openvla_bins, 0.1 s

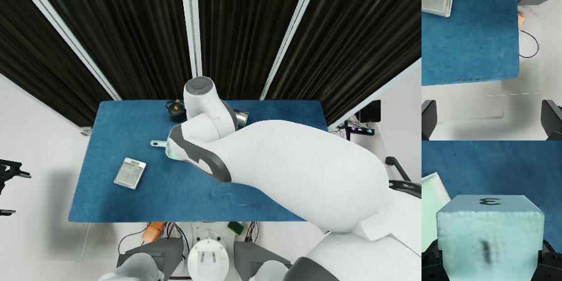R -33 -6 763, -1 40 92, 88 44 -18, 60. L -521 143 512, 0 40 92, -8 92 -39, 85. Camera 845, 1 -39 -92

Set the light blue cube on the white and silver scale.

118 131 127 128 128 127 59 128 128 128 128 128 128 255
